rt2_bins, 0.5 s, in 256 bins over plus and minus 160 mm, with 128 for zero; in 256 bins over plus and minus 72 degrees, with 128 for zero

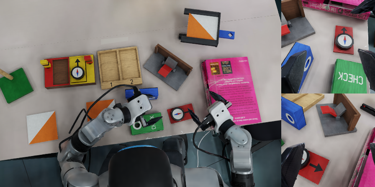R 226 -207 86, 79 46 -41, 53 -84 8, 83. L 223 -62 90, 22 -84 -49, -96 -29 6, 70. Camera 81 0 921, 22 -2 -97, -10 -100 0

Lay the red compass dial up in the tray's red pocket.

0 127 128 128 128 128 128 0 115 102 118 133 126 117 40
